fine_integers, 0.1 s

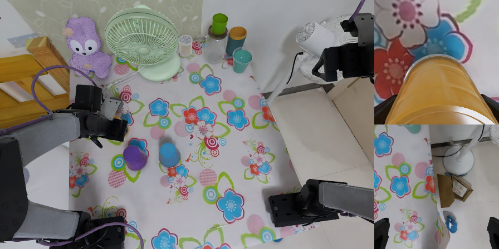R 275 -350 315, 45 4 -89, 1 -100 -3, 89. L 317 243 39, 32 -14 -94, -35 -94 2, 71. Camera -7 35 715, 42 -5 -91, -12 -99 0
27465,-34974,31493,-30225,-29,-7129,8941,31699,24329,3934,29681,-5355,5330,7085

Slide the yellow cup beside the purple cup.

27480,-34959,31489,-30223,-35,-7118,8908,27924,27954,3842,30260,-4176,5049,6748
